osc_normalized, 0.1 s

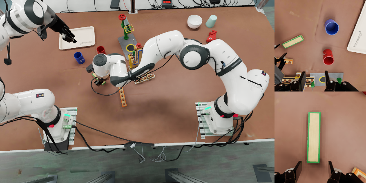R 255 231 44, 17 15 -97, 67 -74 0, 58. L 423 369 301, 10 -32 -94, 95 31 -1, 43. Camera -257 11 1030, 39 -1 -92, -5 -100 -1

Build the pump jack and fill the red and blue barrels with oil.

[0.002, 0.005, -0.020, -0.002, 0.004, -0.006, -0.28, 0.000, 0.000, 0.000, 0.000, 0.000, 0.000, 0.05]
